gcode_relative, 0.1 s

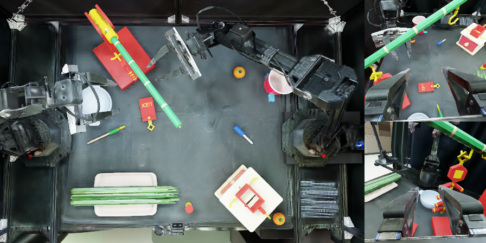R 180 65 249, -54 84 3, 83 52 20, 35. L 94 155 342, 13 -86 -50, -99 -14 -1, 56. Camera -6 4 1005, 6 -2 -100, 0 -100 2

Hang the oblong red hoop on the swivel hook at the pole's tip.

T1 G91 G1 X-8.5 Y-7.5 Z-2.4 A-0.6 B-2.6 C1.1 S34.1
T2 G91 G1 X0.0 Y0.0 Z0.0 A0.0 B0.0 C0.0 S56.3
